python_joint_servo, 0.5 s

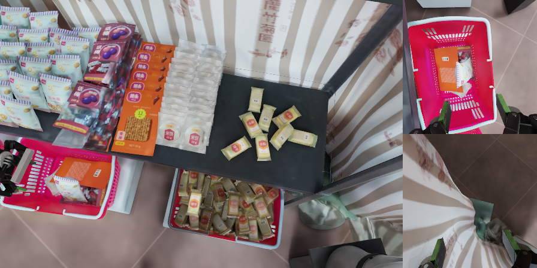R joints -8 -52 -25 -153 -8 128 -27, 346 -506 813, 46 1 -89, 4 -100 1, 87. L joints 100 34 -64 -133 34 130 117, 390 548 491, -12 -18 -98, -96 27 7, 73. Camera 154 87 1320, 33 -5 -94, -15 -99 0
right.servo_j([-0.147, -0.905, -0.440, -2.662, -0.136, 2.233, -0.464])
right.gripper.move(0.087)
left.servo_j([1.739, 0.585, -1.115, -2.314, 0.592, 2.267, 2.039])
left.gripper.move(0.073)

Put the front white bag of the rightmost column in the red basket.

finish()
